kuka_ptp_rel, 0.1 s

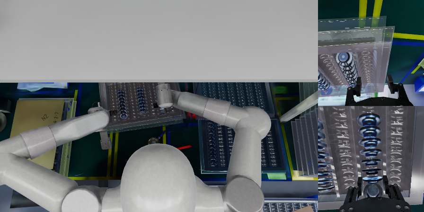R joints 72 17 -91 -83 147 28 -74, 438 -6 76, 17 3 -98, 15 -99 -1, 41. L joints -103 63 126 -121 40 -10 -57, 395 255 125, 40 5 -91, -13 99 0, 52. Camera 36 4 1222, 33 0 -94, -1 -100 -1

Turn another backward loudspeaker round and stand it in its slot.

R: PTP_REL {A1 -0.04, A2 0.01, A3 0.00, A4 0.02, A5 -0.07, A6 -0.08, A7 0.09}
R: GRIP(52.2)
L: GRIP(52.1)
